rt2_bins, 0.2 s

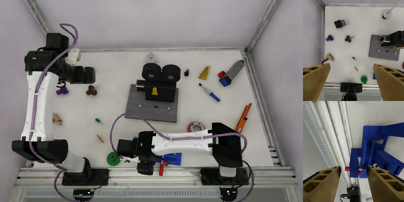R 44 27 86, 0 0 -100, 99 -16 0, 53. L 316 297 315, 41 0 -91, 1 -100 0, 93. Camera -159 -4 966, 49 2 -87, 0 -100 -2

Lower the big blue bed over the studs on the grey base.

0 128 124 115 125 129 127 123 128 128 128 128 128 128 0
